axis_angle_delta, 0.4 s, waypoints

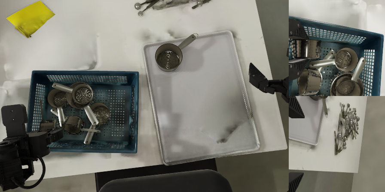R 378 -347 145, 79 20 -58, 25 -97 1, 108. L 246 311 62, 28 7 -96, 0 -100 -7, 42. Camera 163 -6 862, 20 1 -98, -12 -99 -4

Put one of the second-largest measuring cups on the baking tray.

left position: 0.5 0.0 10.9; rotation: -0.06 -0.95 -0.30 1.0; gripper: 0.0
